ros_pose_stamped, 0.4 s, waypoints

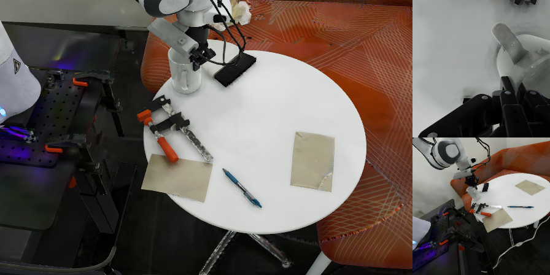R 431 185 107, -1 0 -100, -79 62 1, 7. Camera 557 -610 931, -7 56 -82, 99 12 0
pose: {position: {x: 0.4311, y: 0.1846, z: 0.1074}, orientation: {x: 0.437, y: -0.899, z: -0.001, w: 0.006}}
gripper: {position: 0.0073}

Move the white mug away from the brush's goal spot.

pose: {position: {x: 0.4360, y: 0.1851, z: 0.1062}, orientation: {x: 0.435, y: -0.900, z: 0.001, w: 0.001}}
gripper: {position: 0.0004}
